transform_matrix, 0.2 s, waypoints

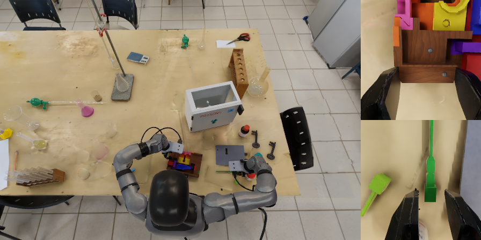R 189 -314 21, 0 24 -97, 100 0 0, 27. L 276 33 35, -9 -29 -95, -98 20 3, 53. Camera -12 -25 1024, 44 1 -90, 0 -100 -1
right matrix: 0.000 1.000 -0.005 0.189 0.971 0.001 0.241 -0.314 0.241 -0.005 -0.971 0.021; gripper: 0.027
left matrix: -0.183 -0.979 -0.086 0.276 -0.937 0.200 -0.286 0.033 0.297 0.028 -0.954 0.035; gripper: 0.053

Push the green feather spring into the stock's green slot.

right matrix: -0.002 1.000 -0.008 0.188 0.973 0.004 0.232 -0.314 0.232 -0.008 -0.973 0.013; gripper: 0.028
left matrix: -0.158 -0.986 -0.052 0.285 -0.948 0.166 -0.271 0.040 0.276 0.006 -0.961 0.036; gripper: 0.040
